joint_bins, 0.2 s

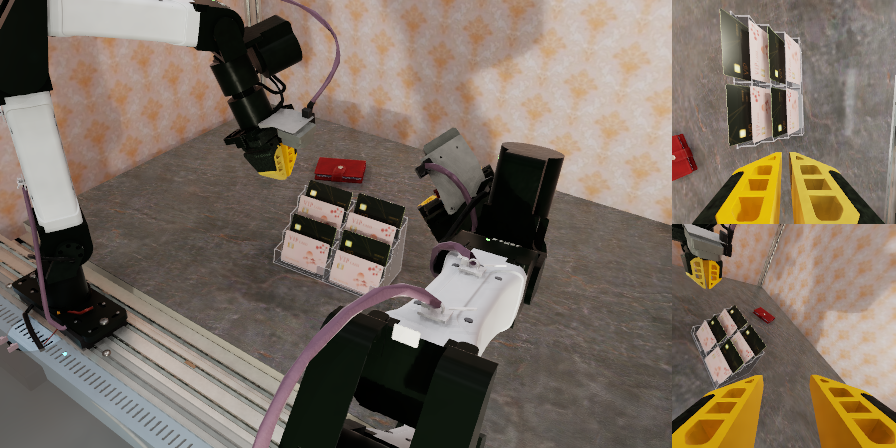R joints 7 46 28 3 -36 -39, 277 -173 240, 70 68 -22, 68 -55 48, 40. L joints -21 90 78 -61 18 62, 293 117 170, 12 -38 -92, -99 -5 -11, 6. Camera -310 -408 617, 68 47 -57, 58 -82 0

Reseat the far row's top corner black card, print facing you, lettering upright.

128 128 128 128 128 128 110 125 115 114 135 123 127 17
